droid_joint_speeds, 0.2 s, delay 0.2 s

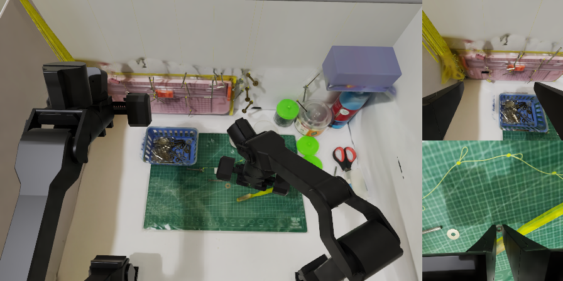R joints 29 100 60 -50 0 42, 254 -89 30, -1 -1 -100, -23 -97 1, 5. L joints 0 70 73 -43 -1 -1, 352 233 291, 77 2 -64, 2 -100 0, 86. Camera 24 14 790, 43 1 -90, 3 -100 0

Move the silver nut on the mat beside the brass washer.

[0.10, 0.16, -0.05, 0.21, 0.00, 0.11, 1.00, 0.00, 0.00, 0.00, 0.00, 0.00, 0.00, 0.00]
